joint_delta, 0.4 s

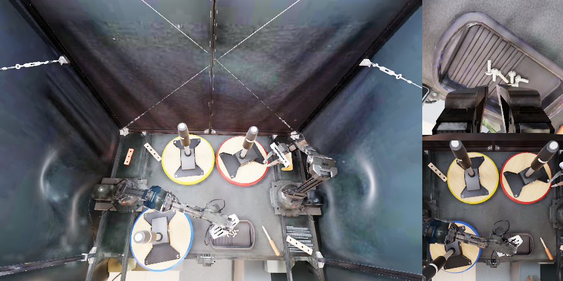R joints -98 3 46 49 96 -143, 171 -328 141, -45 82 -36, -89 -45 9, 20. L joints -15 46 -41 -7 76 -139, -192 -94 76, -15 -11 -98, 55 -83 1, 8. Camera -217 9 1240, 43 -1 -90, 2 -100 2

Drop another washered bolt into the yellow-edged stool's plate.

R500500500500500500499 L490539454498495493499
